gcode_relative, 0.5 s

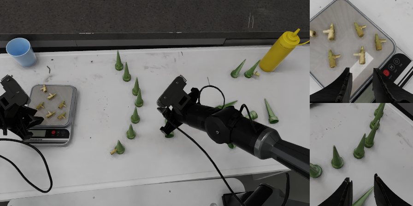R 277 -98 137, 55 43 -72, 73 -66 16, 27. L 282 272 82, 35 -43 -83, -77 -63 0, 26. Camera 2 5 718, 44 -11 -89, -8 -99 9

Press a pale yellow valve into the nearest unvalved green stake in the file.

T1 G91 G1 X-19.7 Y44.8 Z1.9 A-1.5 B6.3 C9.9 S27.3
T2 G91 G1 X0.0 Y0.0 Z0.0 A0.0 B0.0 C0.0 S25.0
